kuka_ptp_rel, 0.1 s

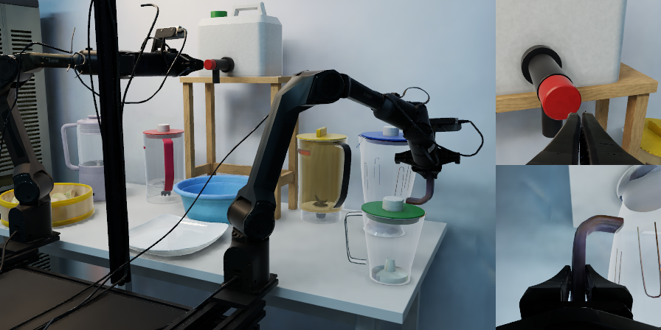R joints -41 113 -84 53 33 -78, 465 -551 170, 76 -5 -64, 1 100 -7, 16. L joints -61 76 -69 -85 -41 84, 311 17 436, 94 -34 0, -34 -94 0, 0. Camera -817 -725 421, 87 46 -18, 47 -88 -1

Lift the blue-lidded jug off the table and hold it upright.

R: PTP_REL {A1 0.06, A2 -0.35, A3 -0.46, A4 -0.88, A5 0.31, A6 1.14}
R: GRIP(0.0)
